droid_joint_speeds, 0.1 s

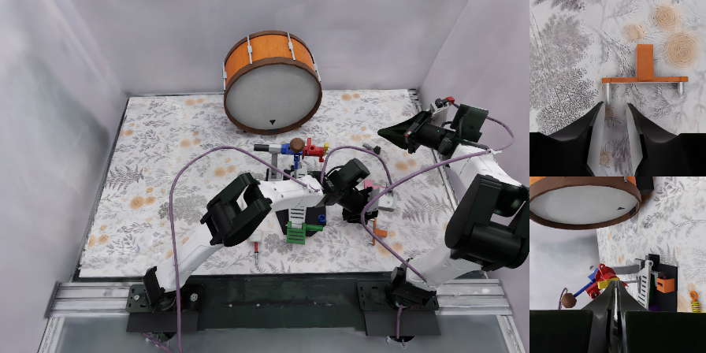R joints -22 93 59 -4 -58 46, 402 -297 201, 71 63 -32, -10 -36 -93, 0. L joints -62 141 108 -13 33 29, 217 -261 25, -20 -78 -60, -97 26 -1, 23. Camera -126 23 853, 51 2 -86, 0 -100 -2

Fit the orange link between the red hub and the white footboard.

[0.00, 0.00, 0.00, 0.00, 0.00, 0.00, 1.00, -0.01, 0.09, 0.10, 0.01, 0.03, -0.04, 0.73]
